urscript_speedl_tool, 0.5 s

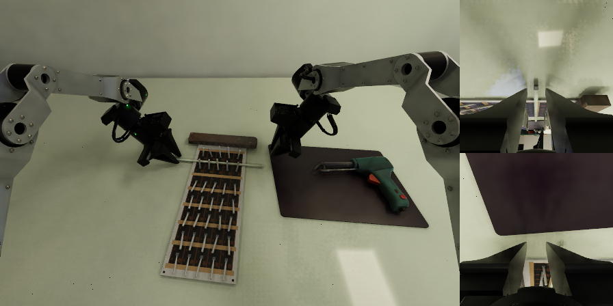R 124 441 433, -43 90 4, -10 0 -100, 24. L -145 460 422, 59 81 -5, 9 0 100, 24. Camera 476, 0 72 69, 100 -1 0

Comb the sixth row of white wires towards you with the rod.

speedl(in_tool([0.003, -0.006, 0.000, 0.00, 0.02, -0.01]), a=5) # right
rq_move(181) # right
speedl(in_tool([-0.001, 0.000, 0.003, 0.00, 0.00, 0.00]), a=5) # left
rq_move(184) # left
